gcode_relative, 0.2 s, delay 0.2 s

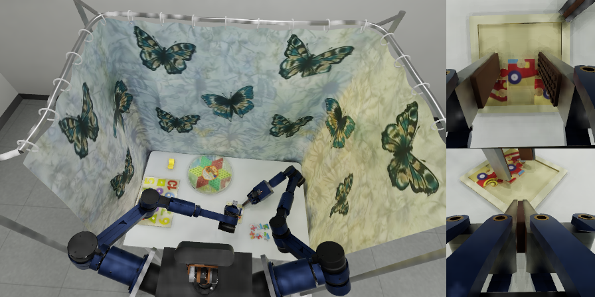R 410 -165 22, -37 67 -64, 87 49 0, 0. L 366 -100 25, 34 -6 -94, -18 -98 -1, 38. Camera -146 -44 1390, 57 2 -82, 6 -100 2

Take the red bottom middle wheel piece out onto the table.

T2 G91 G1 X0.0 Y-1.9 Z-1.0 A0.0 B0.1 C-0.2 S38.7
